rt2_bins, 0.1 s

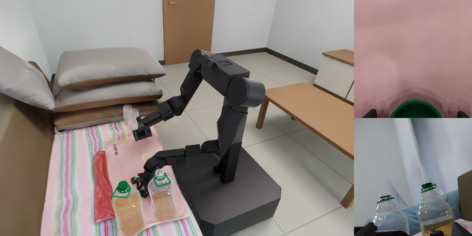R 527 -140 216, 32 77 56, 94 -21 -25, 60. L 598 103 19, 47 16 -87, 32 -95 0, 60. Base. Camera 703 873 1018, -31 -77 -56, -93 37 0

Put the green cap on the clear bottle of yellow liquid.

0 128 128 128 128 128 128 104 128 128 128 128 128 128 108 128 128 128
